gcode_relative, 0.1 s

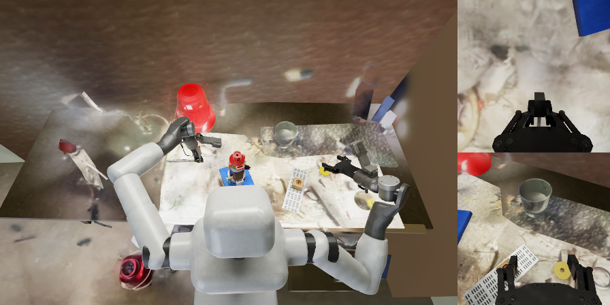R 369 -418 227, 75 35 -57, 42 -91 1, 72. L 505 165 36, 0 -15 -99, -100 -1 1, 15. Camera -124 25 1135, 52 -1 -86, -3 -100 -1

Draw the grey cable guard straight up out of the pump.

T2 G91 G1 X-0.2 Y0.5 Z-2.8 A0.2 B0.0 C-0.1 S0.0
